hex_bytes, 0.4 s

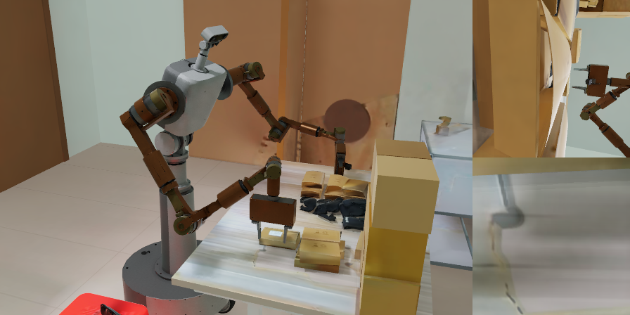R 127 831 1453, 0 100 0, 95 0 -32, 84. L 487 819 2023, -17 21 -96, -3 -98 -20, 83. Base. Camera 892, 0 34 94, 100 0 0

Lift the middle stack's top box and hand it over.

8008008008008008000007FA8298CB8057F680D008800800800
